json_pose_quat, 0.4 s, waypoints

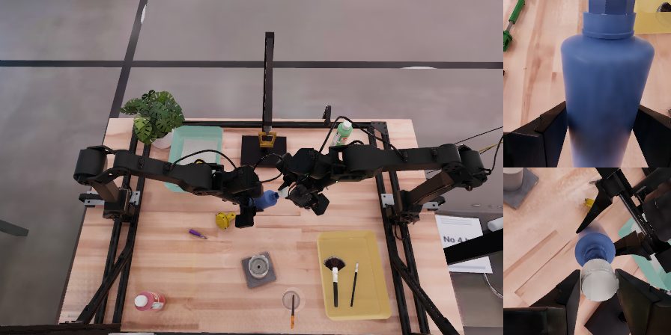R 7 -69 222, 0 59 -81, 60 65 47, 27. L 7 0 133, 2 -64 -77, -100 -1 -2, 48. Camera -296 12 1025, 43 2 -90, 1 -100 -1
{"right": {"position": [0.007, -0.069, 0.222], "rotation": [0.099, -0.301, -0.902, -0.292], "gripper": 0.027}, "left": {"position": [0.007, 0.000, 0.133], "rotation": [0.231, 0.666, -0.665, 0.249], "gripper": 0.048}}

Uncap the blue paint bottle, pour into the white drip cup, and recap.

{"right": {"position": [0.007, -0.077, 0.234], "rotation": [0.096, -0.306, -0.900, -0.296], "gripper": 0.013}, "left": {"position": [0.007, 0.001, 0.132], "rotation": [0.230, 0.665, -0.665, 0.250], "gripper": 0.036}}
